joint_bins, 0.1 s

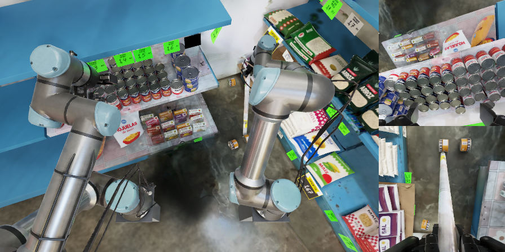R joints 78 -56 95 -140 -85 -32, 713 -290 557, 22 4 -97, -36 93 -4, 28. L joints 73 -127 112 -102 -82 -16, 367 375 932, 47 1 -88, -3 100 0, 88. Camera -148 40 1589, 45 1 -89, 0 -100 -2

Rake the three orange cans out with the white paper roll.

129 129 125 126 128 131 0 128 128 128 128 128 128 255
